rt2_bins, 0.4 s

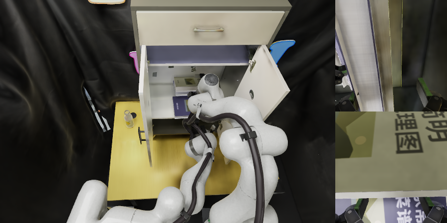R 708 -203 390, 37 3 -93, 7 -100 0, 91. L 623 -168 318, 98 17 -6, -6 0 -100, 91. Camera -88 11 1443, 54 -1 -84, 2 -100 3

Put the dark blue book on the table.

0 128 128 128 128 129 127 0 115 127 125 127 129 128 0
